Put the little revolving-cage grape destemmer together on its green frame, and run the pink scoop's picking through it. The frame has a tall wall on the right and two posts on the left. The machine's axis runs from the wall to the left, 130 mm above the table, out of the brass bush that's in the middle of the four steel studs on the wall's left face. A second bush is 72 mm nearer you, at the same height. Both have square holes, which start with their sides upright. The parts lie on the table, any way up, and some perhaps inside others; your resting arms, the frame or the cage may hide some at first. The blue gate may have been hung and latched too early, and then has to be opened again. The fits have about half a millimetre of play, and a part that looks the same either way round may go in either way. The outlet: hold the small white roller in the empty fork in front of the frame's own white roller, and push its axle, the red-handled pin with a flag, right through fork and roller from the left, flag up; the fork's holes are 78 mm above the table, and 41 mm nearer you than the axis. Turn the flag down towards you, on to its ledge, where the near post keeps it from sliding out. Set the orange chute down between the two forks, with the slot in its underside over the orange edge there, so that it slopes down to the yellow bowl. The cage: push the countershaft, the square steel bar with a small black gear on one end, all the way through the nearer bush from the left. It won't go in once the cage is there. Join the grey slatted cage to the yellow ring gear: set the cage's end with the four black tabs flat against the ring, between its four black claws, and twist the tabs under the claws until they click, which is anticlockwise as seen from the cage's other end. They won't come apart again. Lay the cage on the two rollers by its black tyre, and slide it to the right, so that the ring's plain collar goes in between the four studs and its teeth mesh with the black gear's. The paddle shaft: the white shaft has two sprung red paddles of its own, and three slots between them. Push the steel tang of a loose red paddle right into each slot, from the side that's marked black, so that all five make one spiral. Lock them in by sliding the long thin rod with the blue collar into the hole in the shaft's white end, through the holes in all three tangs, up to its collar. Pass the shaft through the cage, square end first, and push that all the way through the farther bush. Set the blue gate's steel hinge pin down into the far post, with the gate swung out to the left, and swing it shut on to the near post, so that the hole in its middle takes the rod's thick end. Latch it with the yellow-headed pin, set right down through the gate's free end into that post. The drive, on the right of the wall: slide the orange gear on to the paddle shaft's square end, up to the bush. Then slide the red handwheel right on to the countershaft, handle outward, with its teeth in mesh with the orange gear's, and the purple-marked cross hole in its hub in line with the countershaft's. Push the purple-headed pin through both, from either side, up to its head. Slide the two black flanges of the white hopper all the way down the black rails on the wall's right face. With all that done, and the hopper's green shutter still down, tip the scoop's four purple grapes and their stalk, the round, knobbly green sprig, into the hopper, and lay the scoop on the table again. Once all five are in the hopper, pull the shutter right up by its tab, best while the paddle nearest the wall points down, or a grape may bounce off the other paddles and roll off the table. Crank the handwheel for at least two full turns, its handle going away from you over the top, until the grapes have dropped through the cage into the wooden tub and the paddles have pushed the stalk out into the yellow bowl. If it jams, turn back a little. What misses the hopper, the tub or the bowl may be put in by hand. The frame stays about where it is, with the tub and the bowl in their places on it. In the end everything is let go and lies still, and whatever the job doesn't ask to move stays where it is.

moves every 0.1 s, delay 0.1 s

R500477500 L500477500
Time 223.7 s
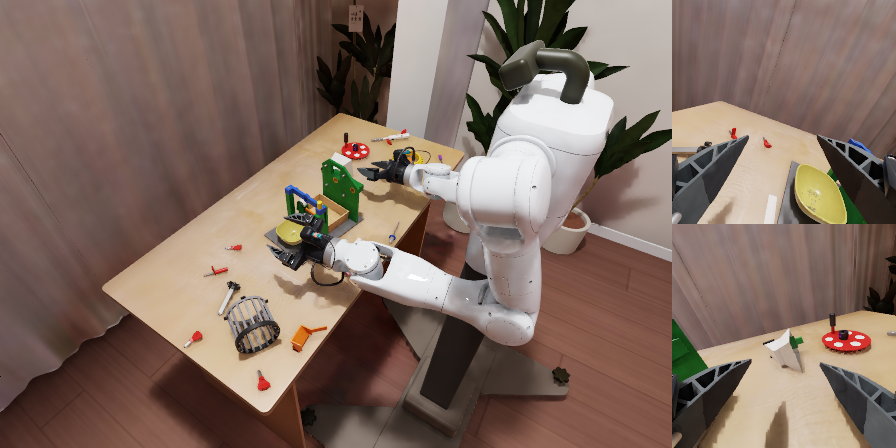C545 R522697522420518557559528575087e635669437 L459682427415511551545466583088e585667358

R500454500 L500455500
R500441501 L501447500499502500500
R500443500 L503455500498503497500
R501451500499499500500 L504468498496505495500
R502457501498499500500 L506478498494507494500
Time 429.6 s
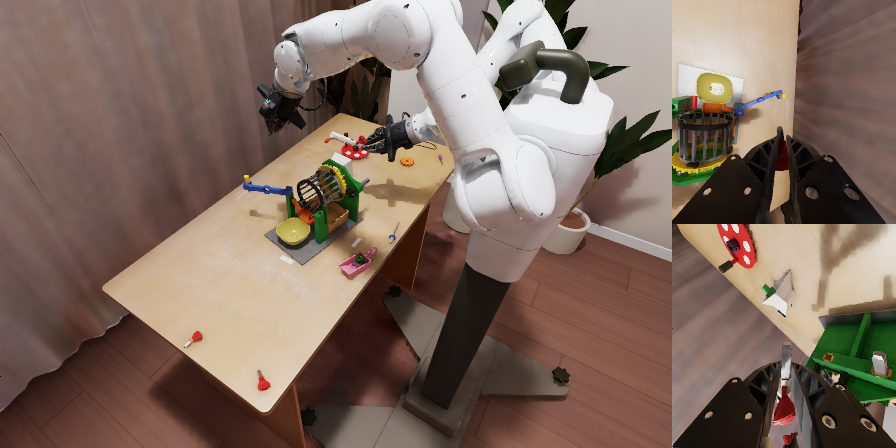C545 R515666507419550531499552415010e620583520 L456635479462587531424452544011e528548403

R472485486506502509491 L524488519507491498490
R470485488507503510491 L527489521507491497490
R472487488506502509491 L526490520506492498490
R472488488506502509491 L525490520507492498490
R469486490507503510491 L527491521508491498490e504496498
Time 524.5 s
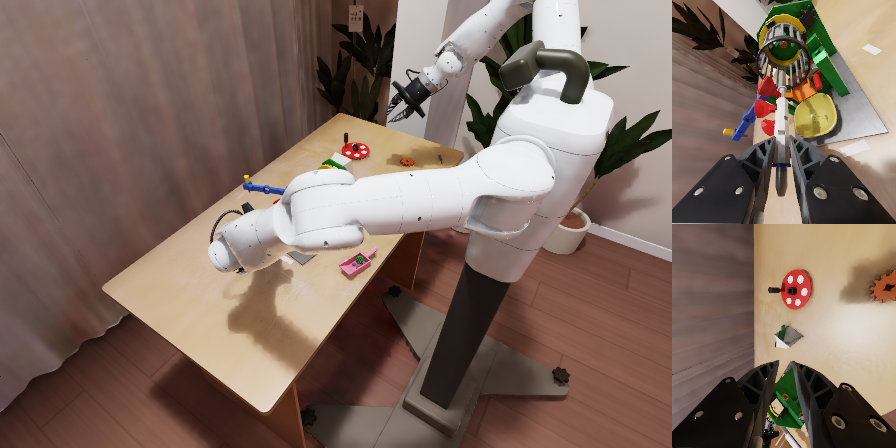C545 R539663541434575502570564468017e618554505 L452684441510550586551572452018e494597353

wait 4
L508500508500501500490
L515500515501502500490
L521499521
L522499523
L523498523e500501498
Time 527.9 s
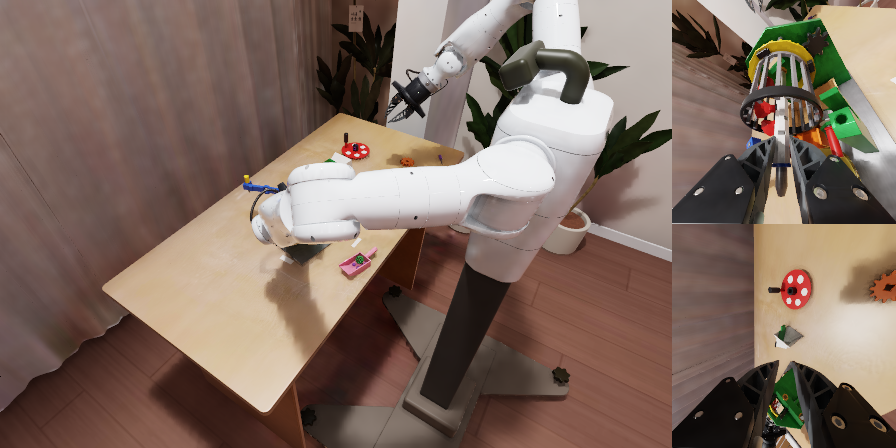C545 R539663541434575502570564468017e618554505 L473684462513549586550572452018e493596357

L500500501
L502501502
L503501503
L505500505
L506500505
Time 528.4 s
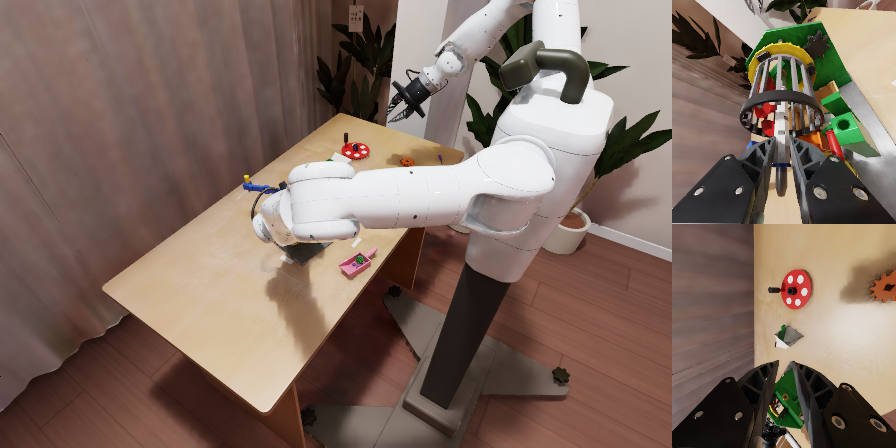C545 R539663541434575502570564468017e618554505 L473684463512549586550572452018e493596357

L506500504
L506500505
L507500506
L506500505
L505501504
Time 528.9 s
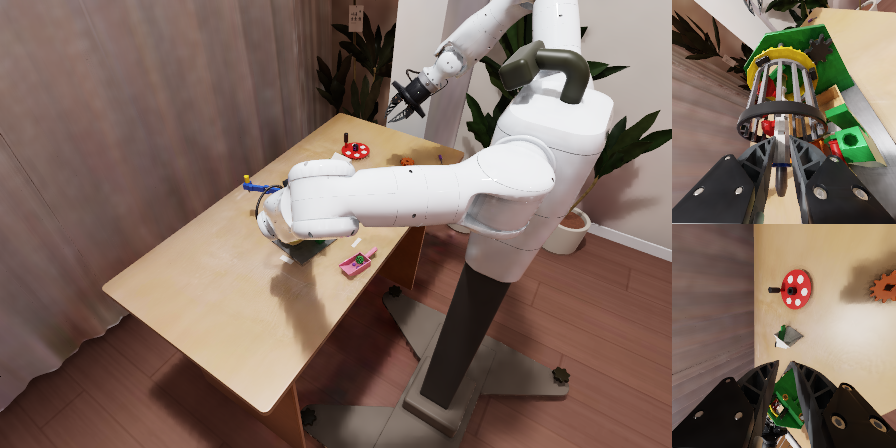C545 R539663541434575502570564468017e618554505 L475683465513549586550572452018e493596358

L506501505
L506501505
L505500504
L505500504
L505501504
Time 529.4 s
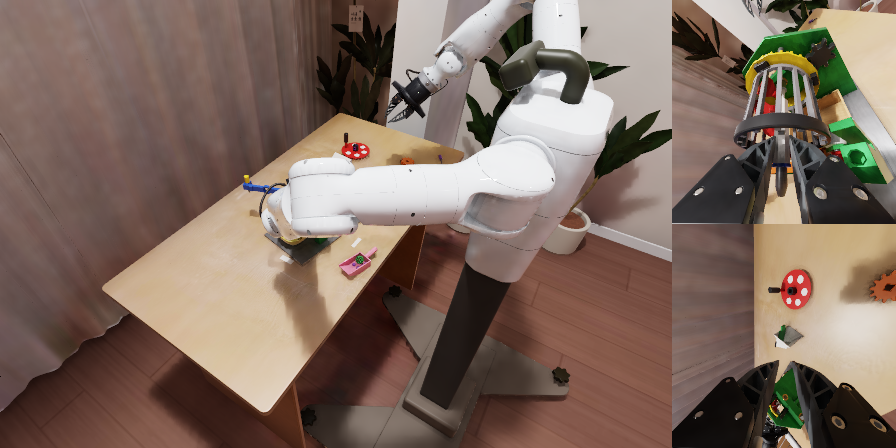C545 R539663541434575502570564468017e618554505 L477683467513549586550572452018e493596360

L506501505
L506501505
L505500504
L505500504
L506501505
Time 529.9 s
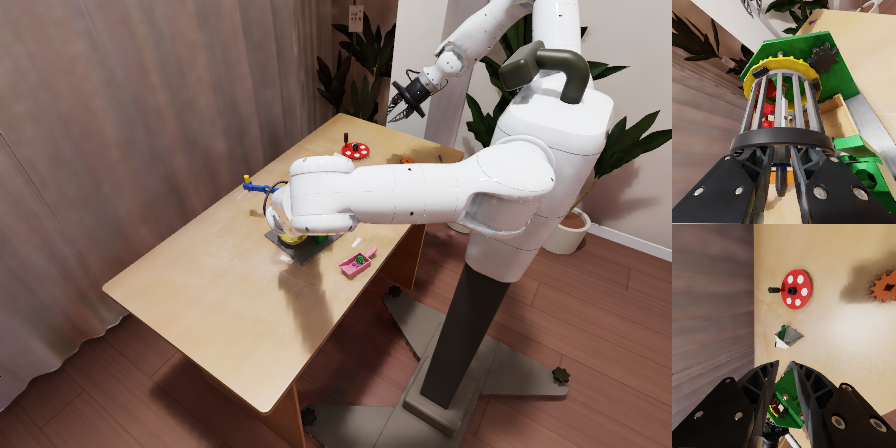C545 R539663541434575502570564468017e618554505 L480683470513549586550572452018e493596361

L505501505
L503501502
hold
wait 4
L501500501500500499517
L501500501500500499517
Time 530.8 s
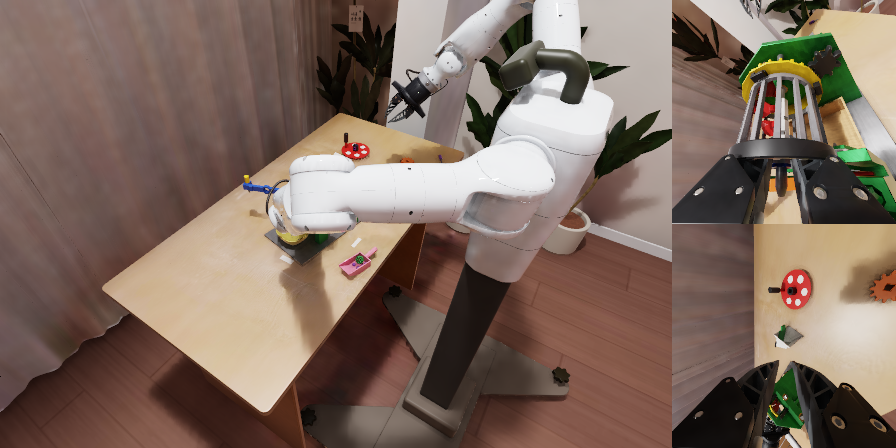C545 R539663541434575502570564468017e618554505 L481684471513549586550572452019e493596361

L499494490500500500513
L496490479
L493485471
L492483469499500501500
L492487477
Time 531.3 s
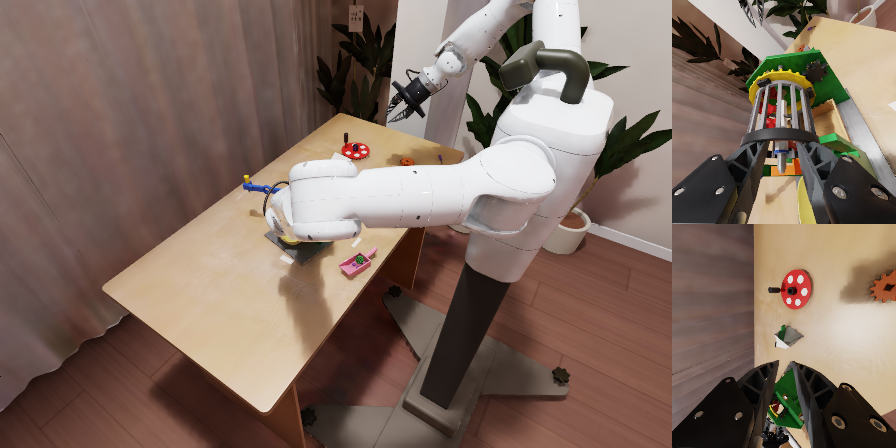C545 R539663541434575502570564468017e618554505 L480678461513549586550571451033e494593354

L489490487498502505500
L487492491495505509500
L481492499493507512500
L478494506493508514500e498493512
L478496509492508515500e498494516
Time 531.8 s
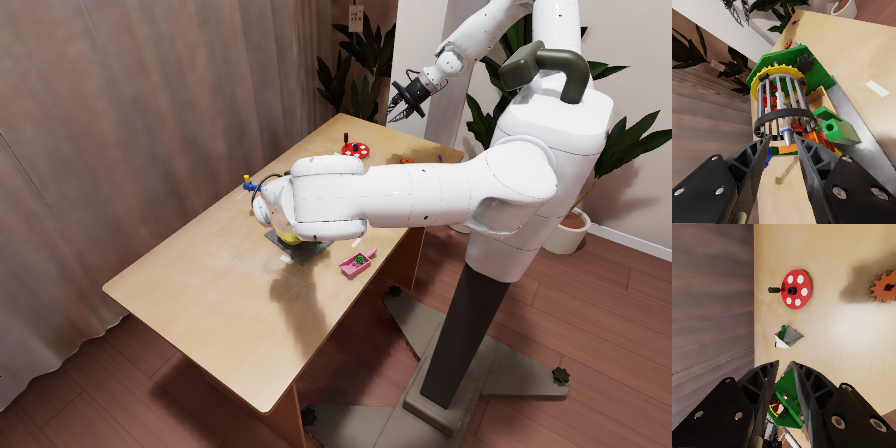C545 R539663541434575502570564468017e618554505 L475675458513558581536573442033e495588351

L478496510492508515500
L478495510492509515500
L478495510493509515500
L478495509493508515500
L478496509492508515500
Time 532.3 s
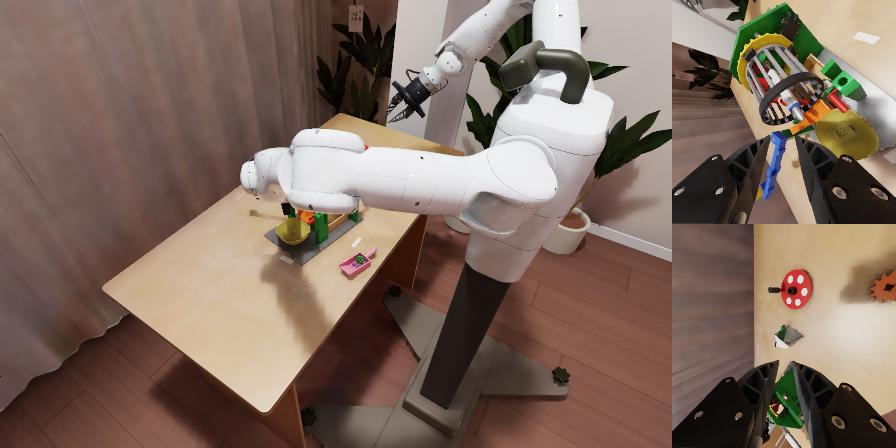C545 R539663541434575502570564468017e618554505 L465674463509572569505569428033e495584361

L478496509492508515500
L478496508492508515500
L478496508491508515500
L478496508491508515500
L478496508492509515500e502499519
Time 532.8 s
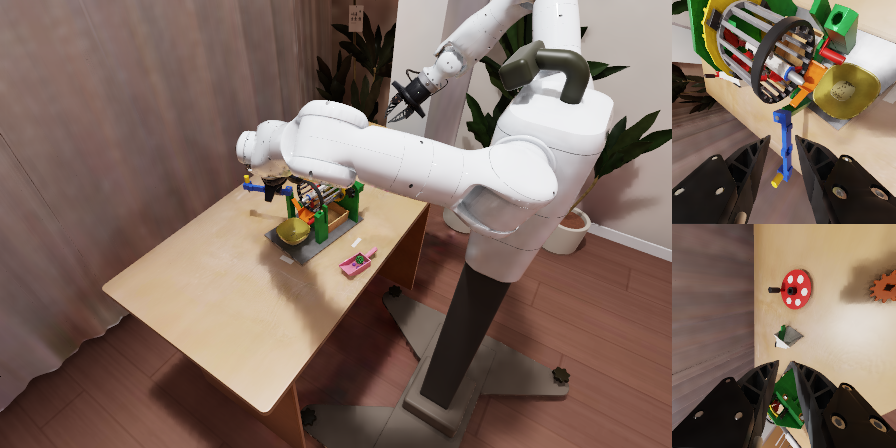C545 R539663541434575502570564468017e618554505 L455672468497583556473553420033e496580374

L478496508492508515500e502501518
L479496510492508515500
L480496510492509515500
L479497508492508514500
L479498507492508514500
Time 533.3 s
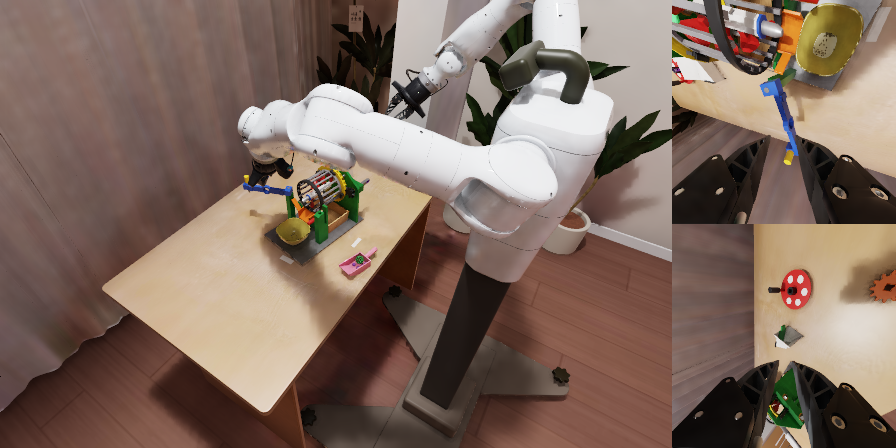C545 R539663541434575502570564468017e618554505 L446671472483587546450533420033e497580383

L480497507493507514500
L483498505494506511500
L486498504495505509500
L491499501497502505500
L493499501497502504500
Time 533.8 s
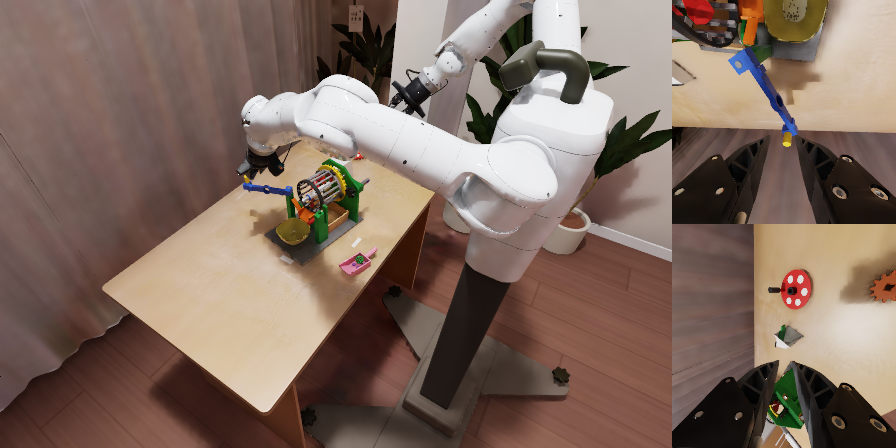C545 R539663541434575502570564468017e618554505 L438669476471587539436513424033e500580392

L491499501497502506500
L490498502497502506500
L491499501496503505500
L490499502497503505500
L492499501498502505500
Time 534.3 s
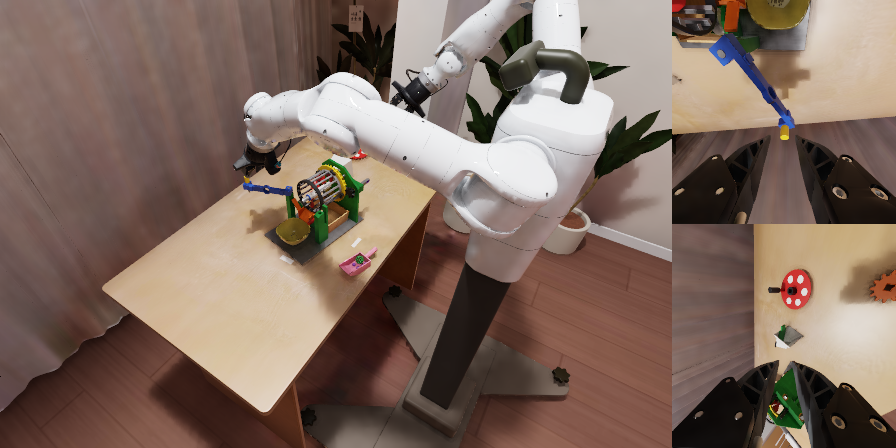C545 R539663541434575502570564468017e618554505 L435669477466587536432504427033e501581395

L495499499499500503500
L497500499
L498499499
L498499499
L498499499
L498499499
L498499499
L498499500
hold
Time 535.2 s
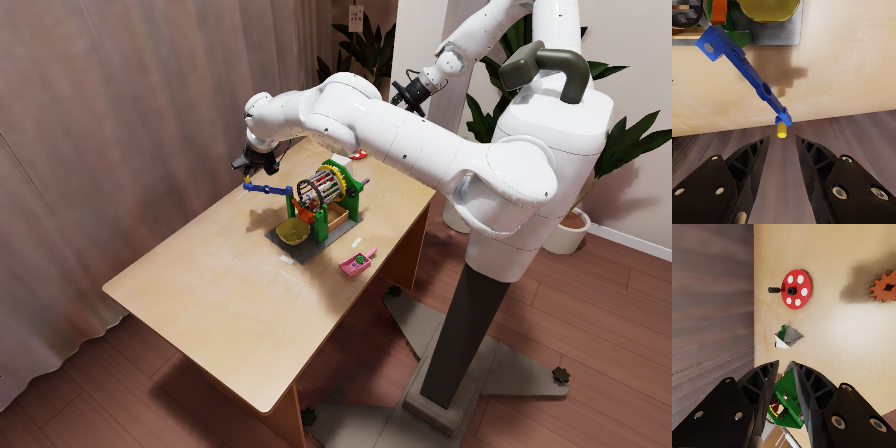C545 R539663541434575502570564468017e618554505 L433669477463586536431500428033e501582396

hold
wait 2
L497508504500501499492
L495514507500502499492
L495514505
L496512504
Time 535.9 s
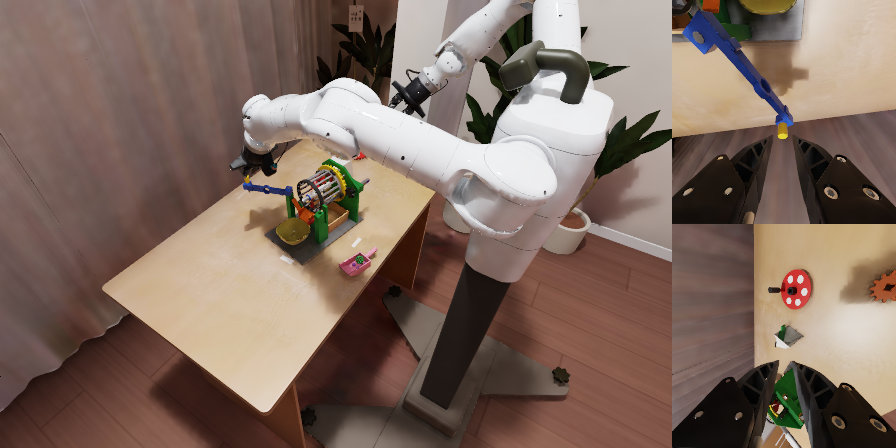C545 R539663541434575502570564468017e618554505 L432672479465586536430501429026e501585398

L495510504
L496510503500501500500
L497507501
L498506501
L498506502
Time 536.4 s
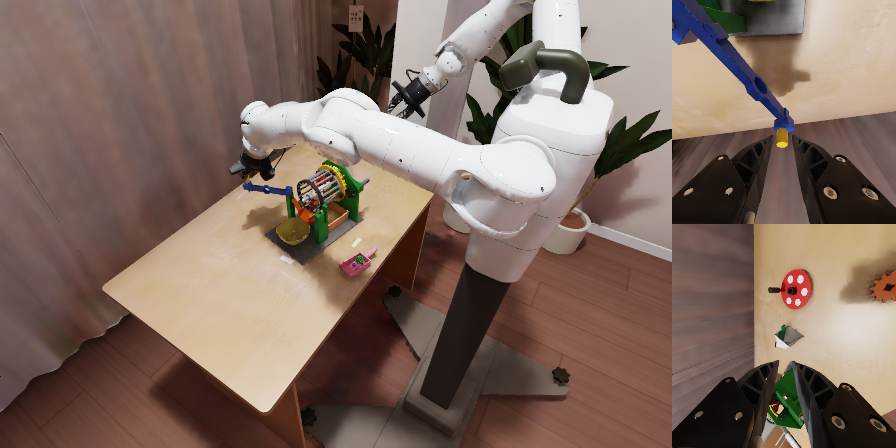C545 R539663541434575502570564468017e618554505 L430676481465586537429501429026e502590401

L498507503
L497507502
L498505501
L499503500
hold
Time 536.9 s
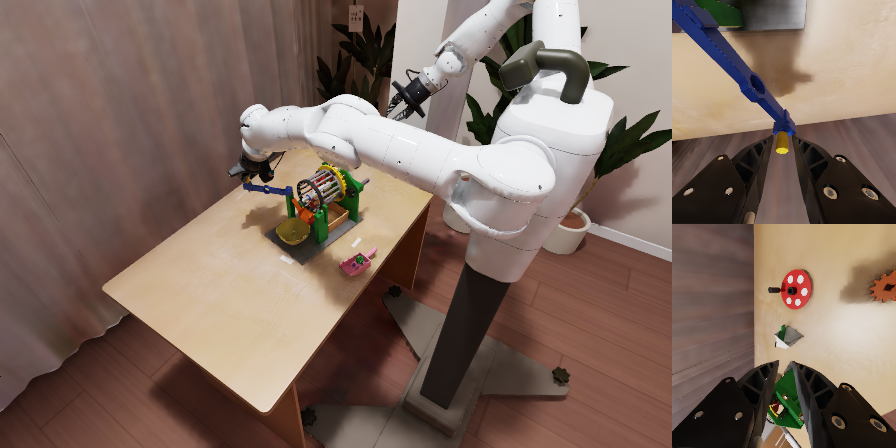C545 R539663541434575502570564468017e618554505 L429678482465586537429501429026e502594403

hold
hold
L500500500500500500474
L500500500500500500474
L500500500500500500486
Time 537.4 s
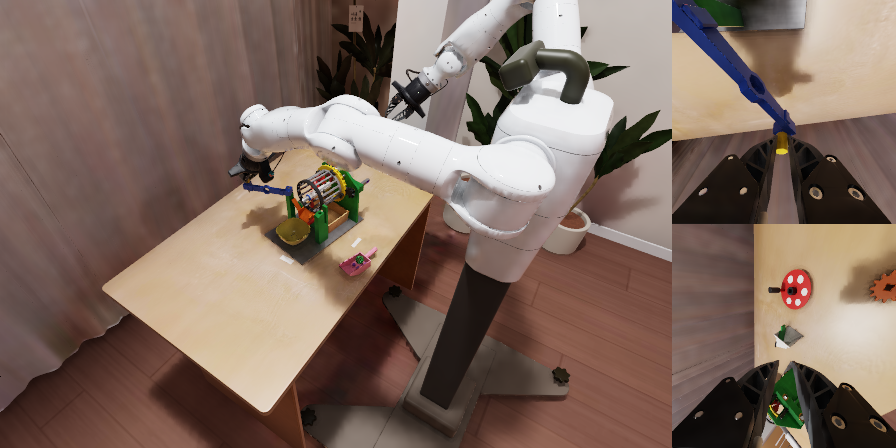C545 R539663541434575502570564468017e618554505 L429679482465586537429501429014e502594403

L500500500500500500486
L500500500500500500486
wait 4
L498498485500495501490
L497496470500491501490
L499496474500493500490
L503495477500494500490
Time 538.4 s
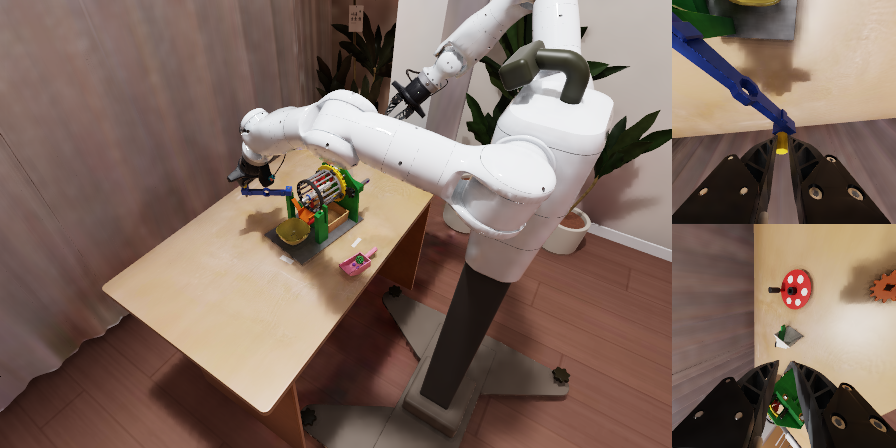C545 R539663541434575502570564468017e618554505 L428678475461586533435500424014e500589398

L505494471500492500490
L504496476500494499490
L508496477500494499490
L512496471500492500490
L511497477500494499490
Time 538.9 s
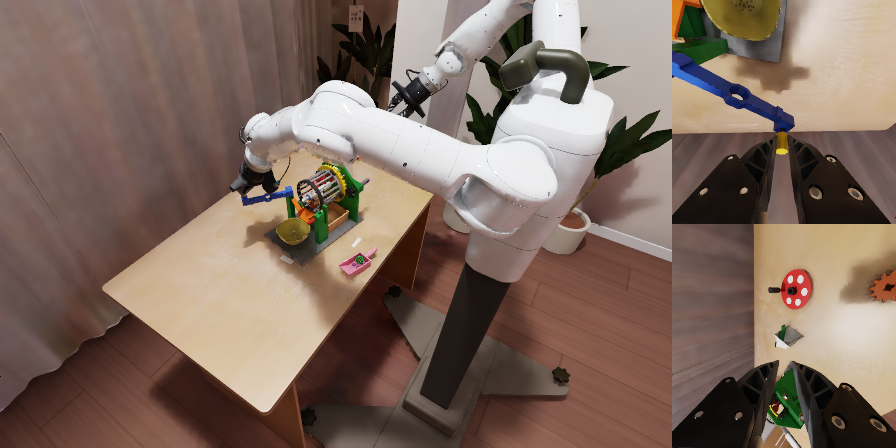C545 R539663541434575502570564468017e618554505 L431677462457586528445500416014e498581388

L515496479500494499490e498490477
L519495475501492500490e498488472
L517496481501494499490
L519496484500494500490
L525496481500492500490
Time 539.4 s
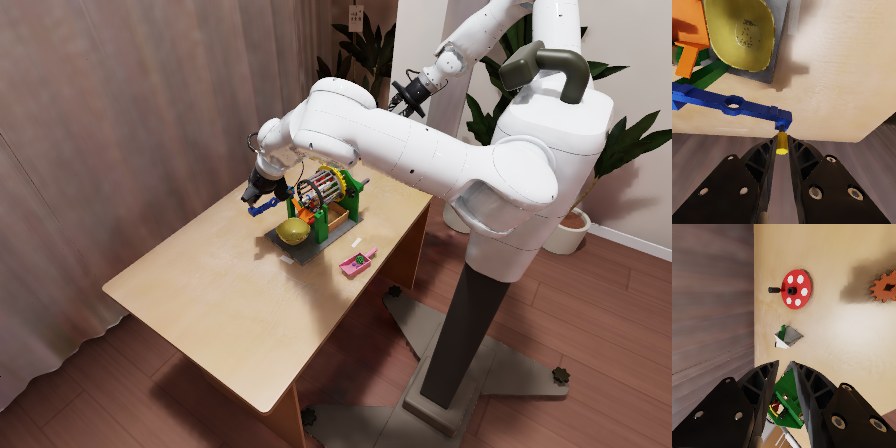C545 R539663541434575502570564468017e618554505 L438675451454586522456500410014e498575377

L522498485500495499490
L523496489501495499490
L529496487501492500490
L525497491500494500490
L526497495500494499490
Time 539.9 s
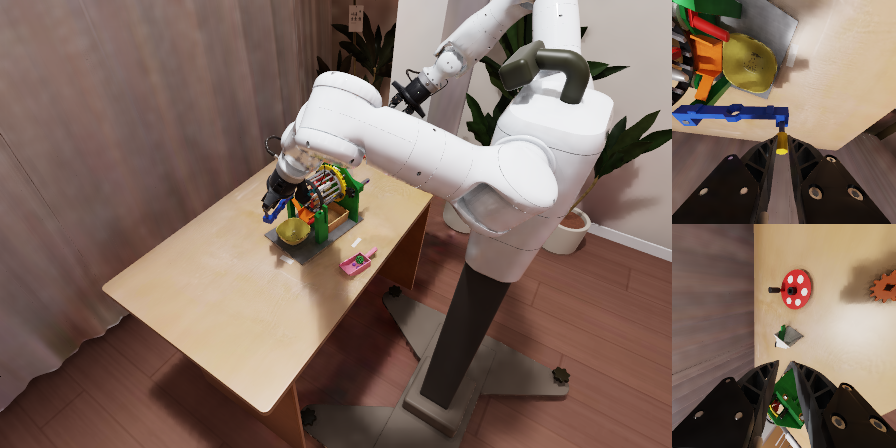C545 R539663541434575502570564468017e618554505 L450674443451586516468500405014e499570371

L531496495500492500490e501498496
L526497497500495500490e500500496
L524499501501496499490
L523500502501495499490
L524500503500496499490
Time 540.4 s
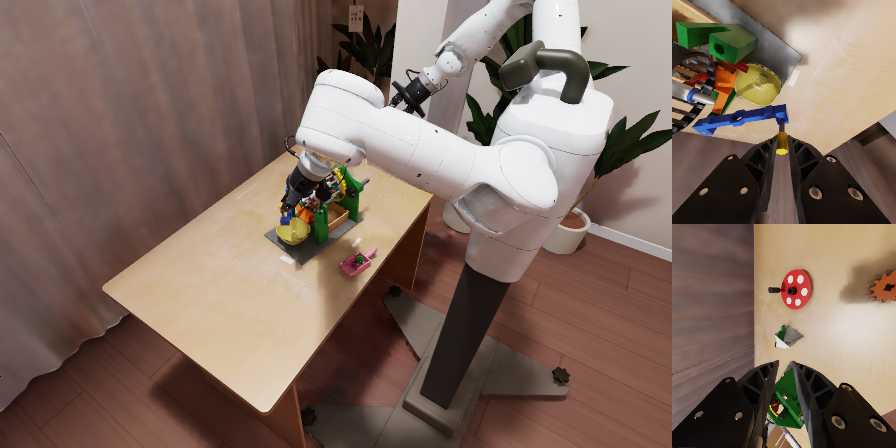C545 R539663541434575502570564468017e618554505 L463673441450586510480500402014e499569371

L519500503500497499490
L515500504500497500490
L512500504
L511500504500499499490
L509500503500498499490
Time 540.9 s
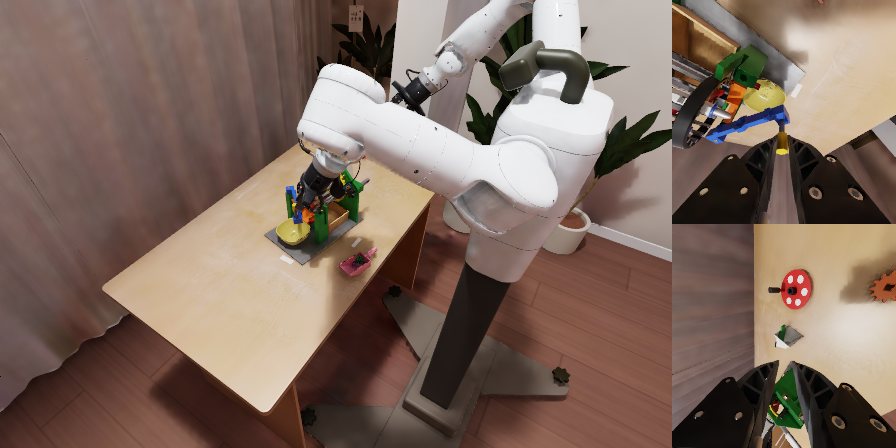C545 R539663541434575502570564468017e618554505 L470673442449586508485500401014e500569375

L508500503
L508500503500498500490
L509500503
L507500502
L503500501
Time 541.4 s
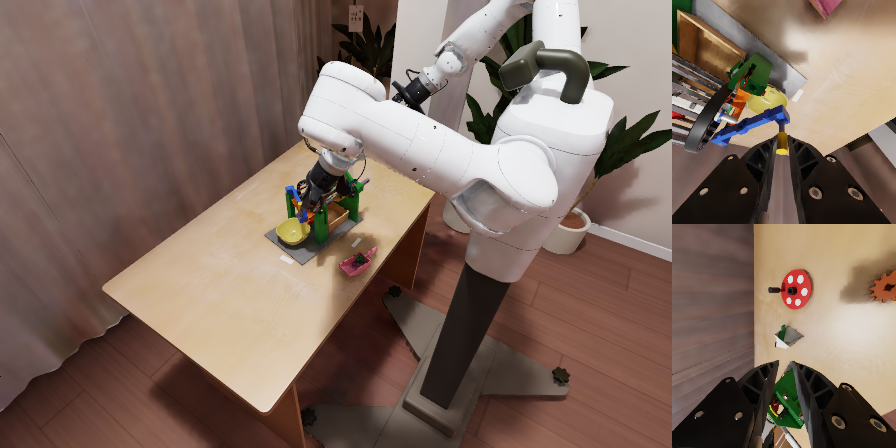C545 R539663541434575502570564468017e618554505 L473673443449586506488500401014e500569377

hold
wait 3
L504499502500499500490
L506499503500498500490
L506500503
L506500503500498500490
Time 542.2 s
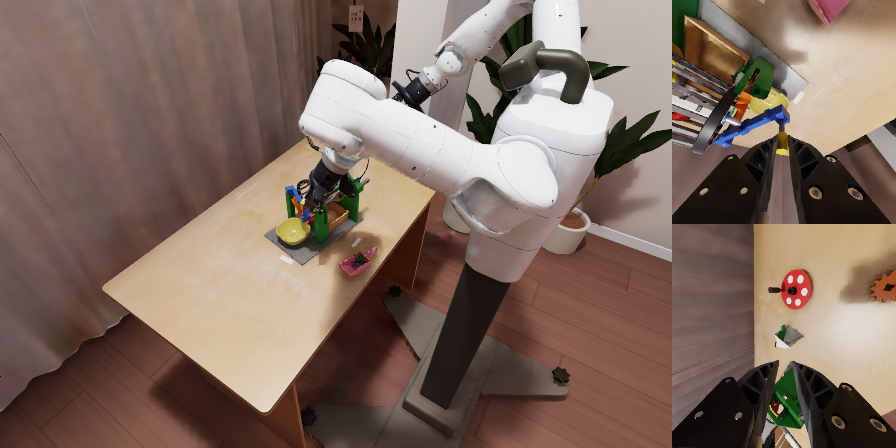C545 R539663541434575502570564468017e618554505 L475672444449586505490500401014e500569378

L507500503
L506500504
L505500504500498500490
L506500504
L505500504
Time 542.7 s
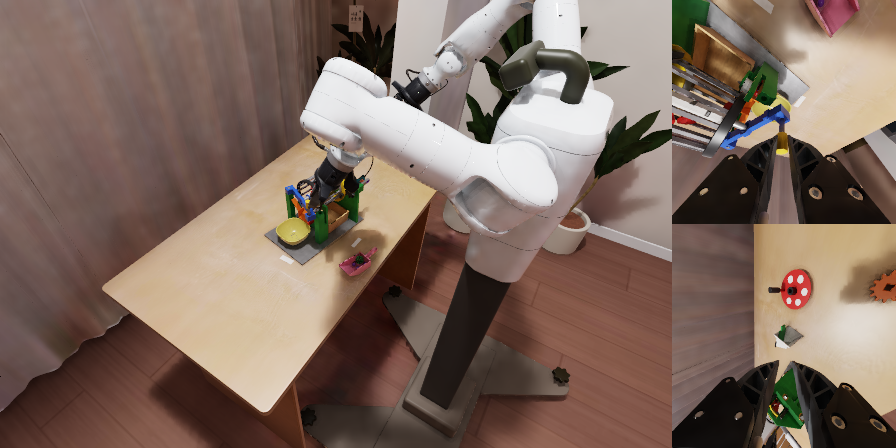C545 R539663541434575502570564468017e618554505 L478673445449586503493500400014e500569381

L505500504500498500490
L505500504
L504500504500498500490
L504499504
L505499505500498500490
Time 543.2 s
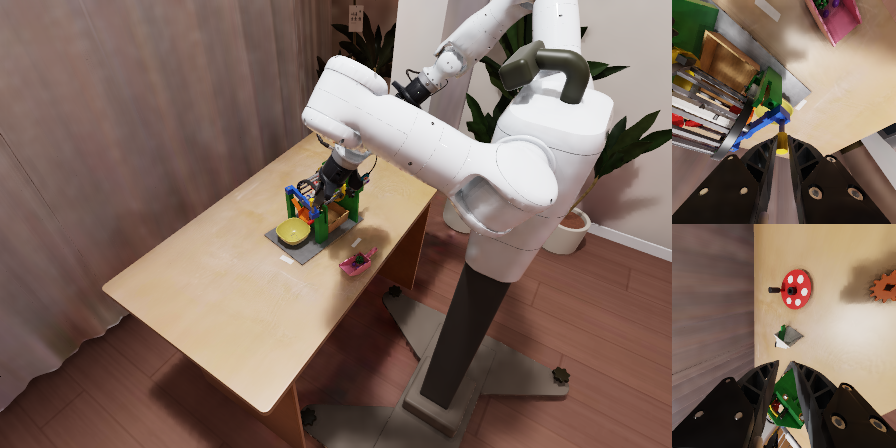C545 R539663541434575502570564468017e618554505 L481673447449586502496499400014e501570384

L505500504
L505500504500498500490
L505500504
L505500505500498500490
L504500505
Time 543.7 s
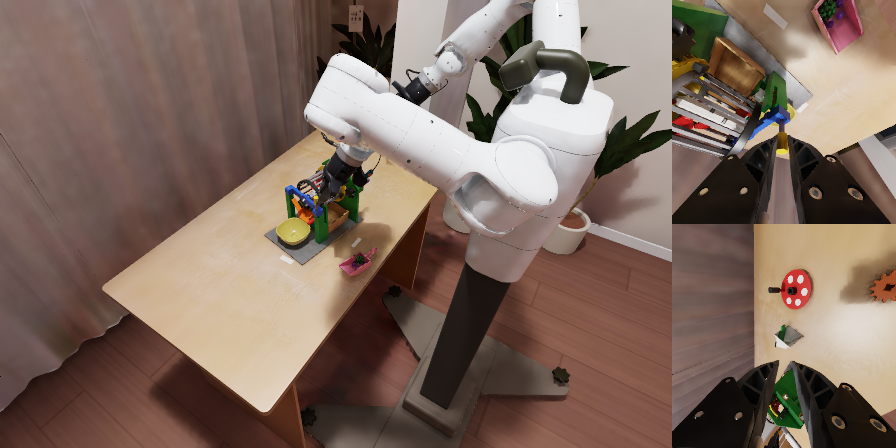C545 R539663541434575502570564468017e618554505 L483672449449586500499499400014e502570387

L505500505500498500490
L504500504
L502500503
hold
hold
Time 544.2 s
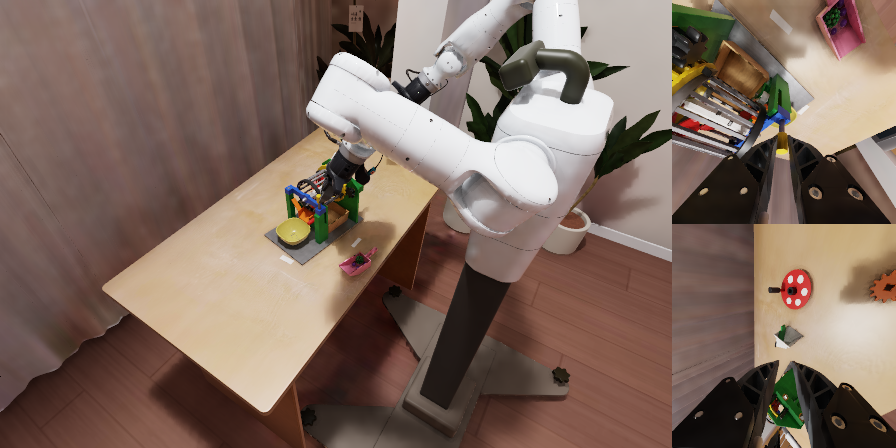C545 R539663541434575502570564468017e618554505 L485673451449586499501499400014e502571390

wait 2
L500500500
L500503500
L500506500
L499508500
L499508500
L500505500
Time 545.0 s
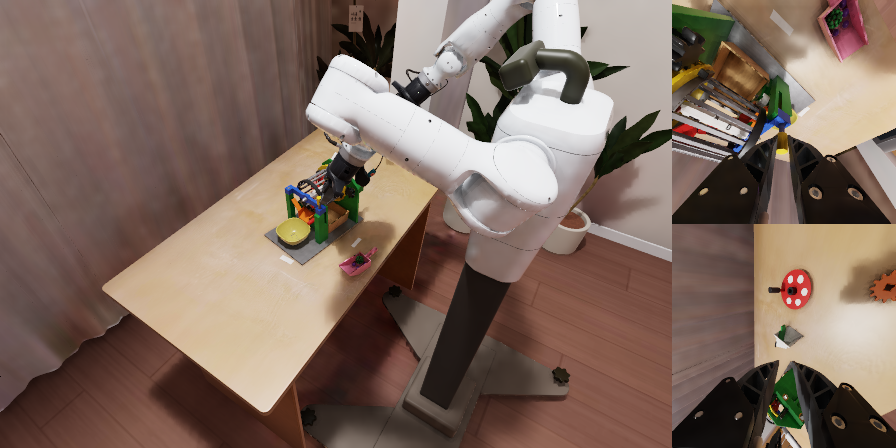C545 R539663541434575502570564468017e618554505 L485675451449586499501499400014e502572390

L500506500
L500507500
L500506500
L500506500
L500507500
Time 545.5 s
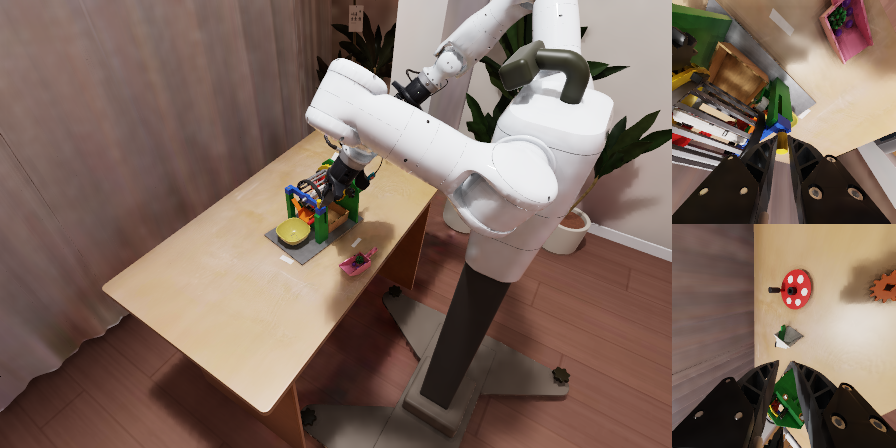C545 R539663541434575502570564468017e618554505 L485677451449586499501499400014e502574391

L500506500
L500503500
L500500500
hold
L500500499
hold
R500500500500500500540 L500500500500500500514
R500500500500500500540 L500500500500500500508
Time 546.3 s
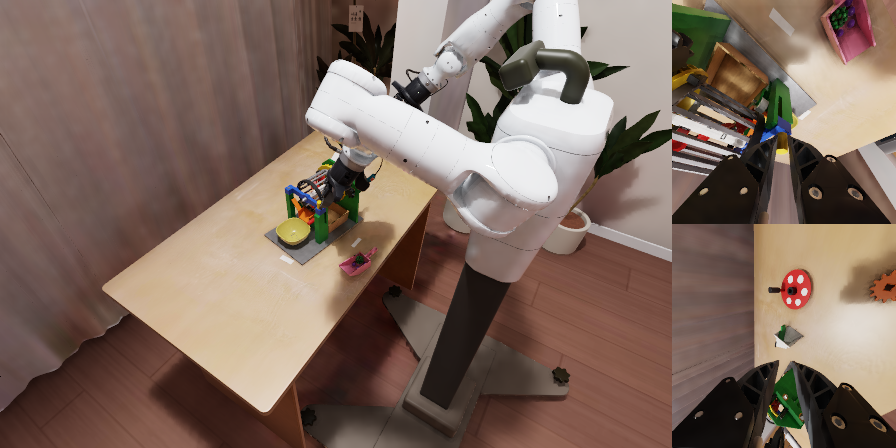C545 R539663541434575502570564468031e617554505 L485678451449586499502499400016e502574392

R508512504502501493540 L506490500500500500505
R516525508504501486525 L511480499
R511519505503500489512 L508484501
R511520505503501489500 L504483495501498499500
R516526508504501485500 L504478488501497497500
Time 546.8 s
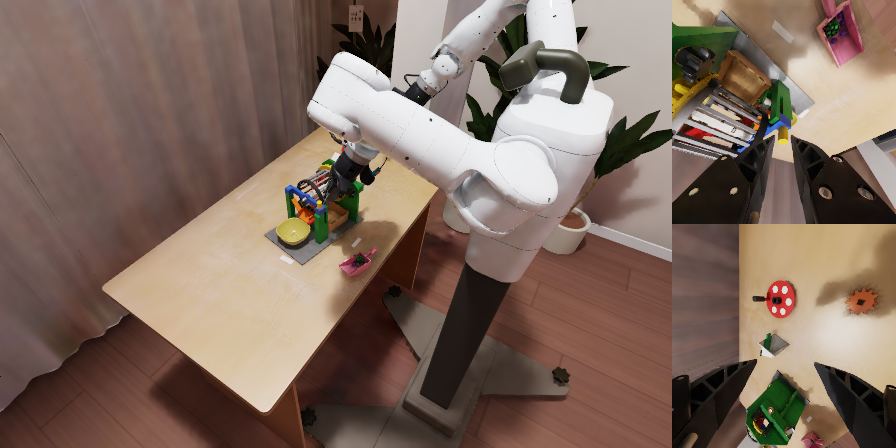C545 R544671544447585507580552470074e611554505 L489672450450587498502499400022e502571389

R512519504503500489500 L502482492
R509516504503500491500 L491493485501496497500
R511519505503501489500 L483499474502493494500
R512522505503501488500 L477499469503492492500
R507513503502500493500 L487500481501495495500
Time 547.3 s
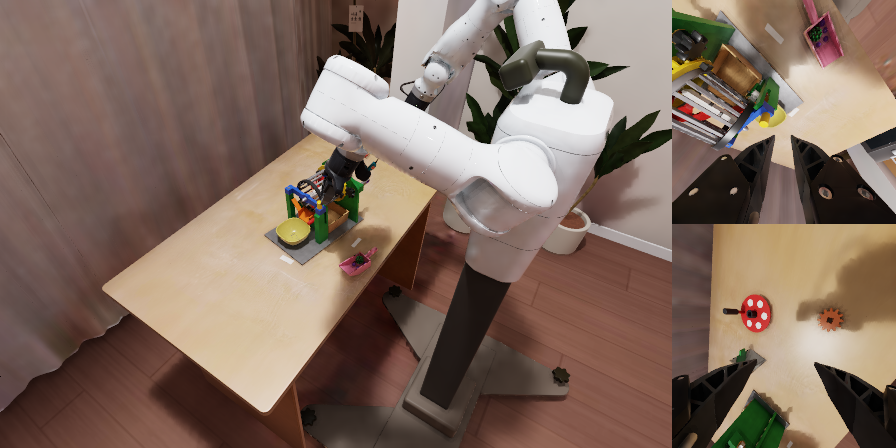C545 R551682547466593513589536471074e601557504 L484668441459591498510502401022e500568377

R508513503501500493500 L486500481501495496500
R511517506502500490500 L481500474502494494500
R512521506503500488500 L476500468502491493500
R507513503502500492500 L485500480501494496500
R508514503502500492500 L485499481502494496500e498510475
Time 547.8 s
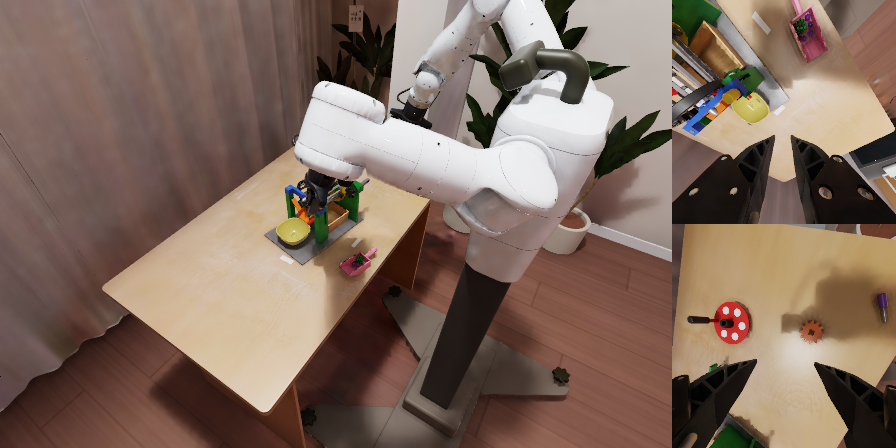C545 R556689549481597516593523472074e593561504 L476668430467594497520504402022e499571361

R511518506503501490500 L481500474502494493500e499513467
R513522505503501488500 L477501470503492492500
R507513503502500493500 L485501481502494496500
R507513503502500493500 L485500480501494496500
R511517506503501490500 L481500474502493493500
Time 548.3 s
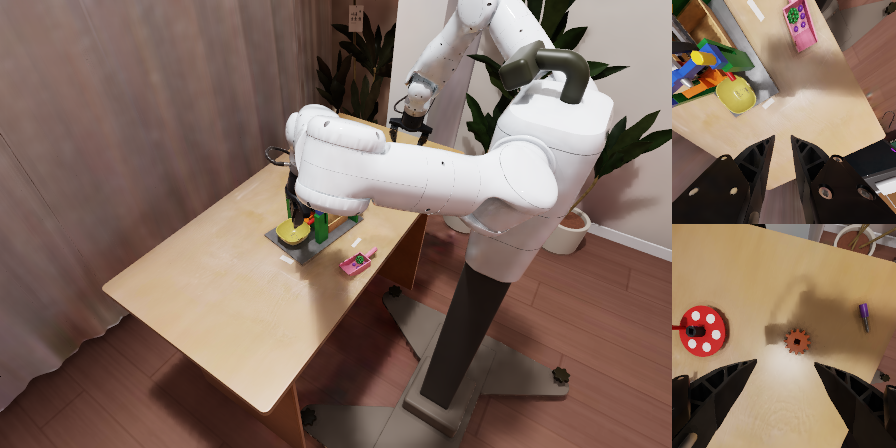C545 R561697552497598521595509472074e586567504 L469668420478597498528505404022e499575349

R512520504503500489500 L477500470502492493500
R507514503502500492500 L485500480501494496500
R502506501501500497500 L488500484501495497500
L489500484501496496500
L488500483501495496500
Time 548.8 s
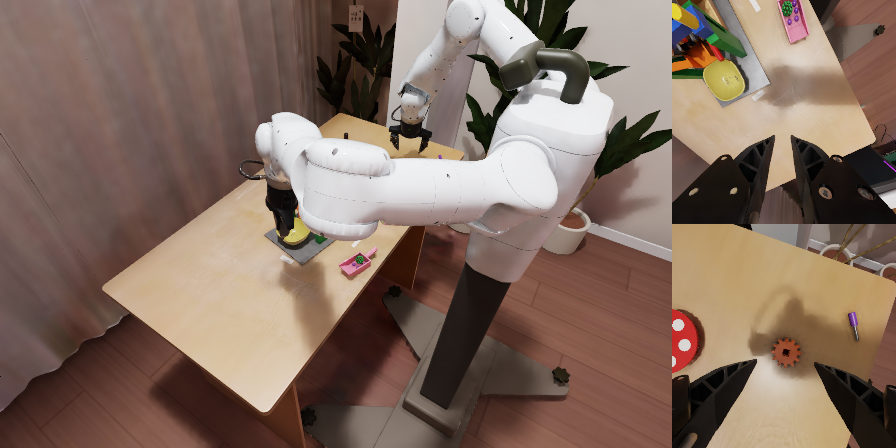C545 R564703553508597524596500471074e581572503 L461668409487599500537505407022e501578342

L490500487501496497500
L492500489501497498500
L494500491
L495500491500498498500
L495500492500498498500
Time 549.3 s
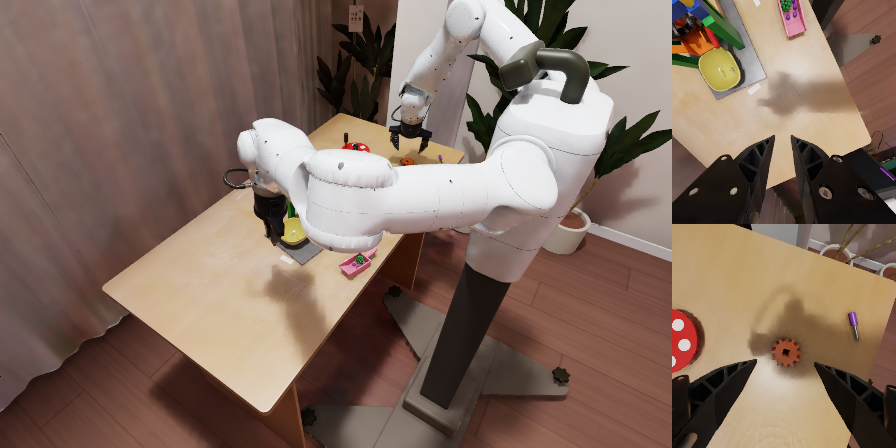C545 R564703553508597524596500471074e581572503 L458668405491600501541505409022e501579339

L494501492500497498500
L495501492500497498500
L497501493
L499502496
L500501498
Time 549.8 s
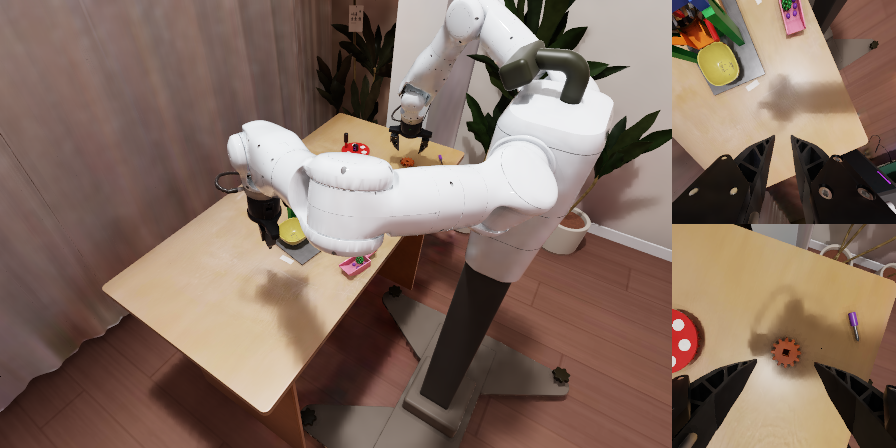C545 R564703553508597524596500471074e581573504 L456668403493600501543504410022e502580338

L500501498
L500501498
L500501498
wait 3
R501510502500500500492
R502518504500500500492
R503517502499500500495
R502514502
R501513503
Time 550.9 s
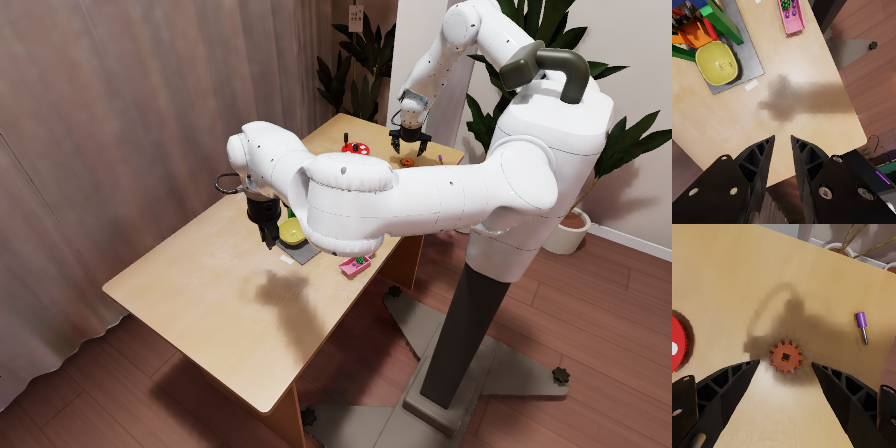C545 R565708554507597525596500472067e580577505 L456668402493600501544504410022e502580338

R502512502
R501508501
R501507500
R501507501
R501508501
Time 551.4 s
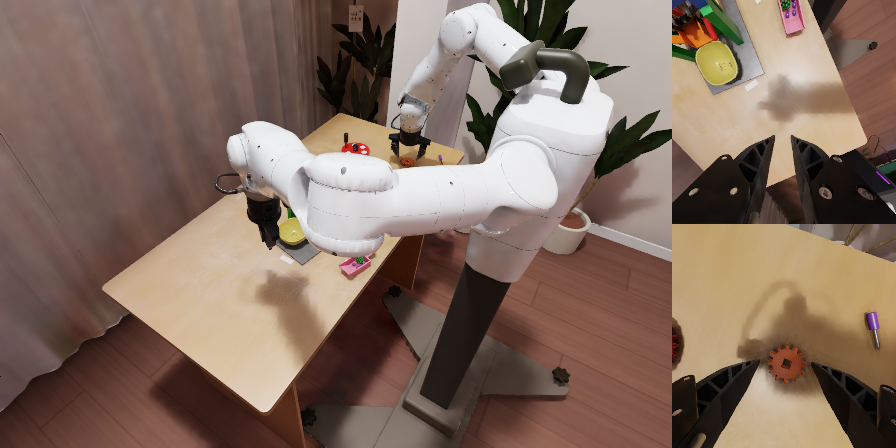C545 R565712556507597525596500472066e580581506 L456668402493600501544504410022e502580338

R501508501
R501507500
R501504500
hold
hold
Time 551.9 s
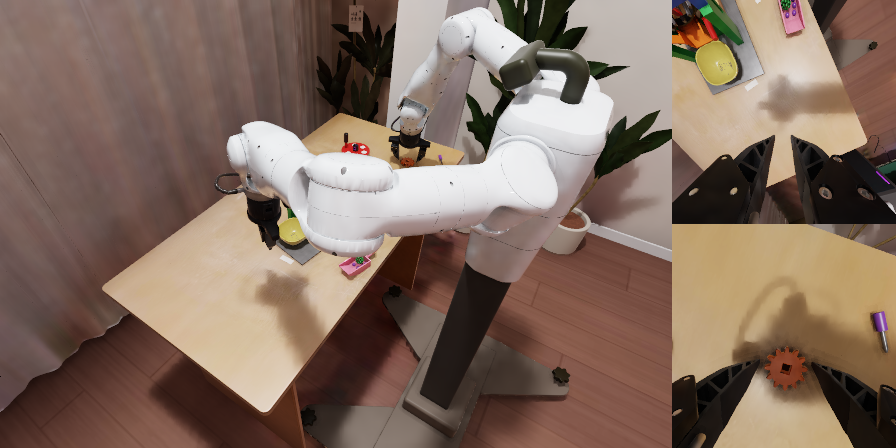C545 R565715556507597524596500472066e580583507 L456668402493600501544504410022e502580338

hold
hold
R500501499500500500460
R500500499500500500460
R500500500500500500460
R500500500500500500460
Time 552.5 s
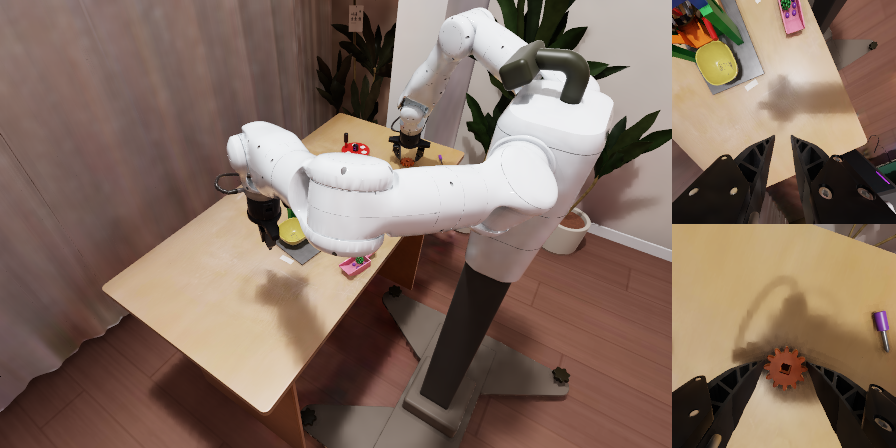C545 R565715556507597524596500472053e580583507 L456668402493600501544504410022e502580338

R500500500500500500460
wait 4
R498487498499501501490
R497475496498501501490
R487476489493501506490
R480484481488502510490
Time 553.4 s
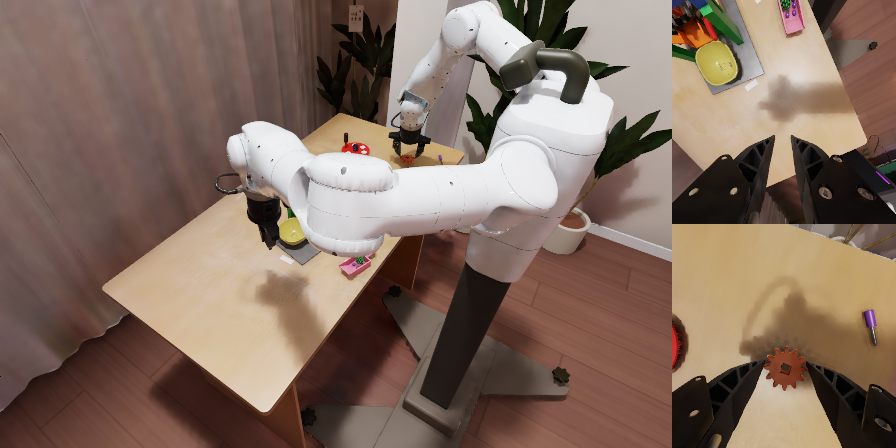C545 R564709554505598521596501471053e582579507 L456668402493600501544504410022e502580338

R478488478485503511490
R476489477485503512490
R475489479486503512490
R475489477485503512490
R475488478485503512490
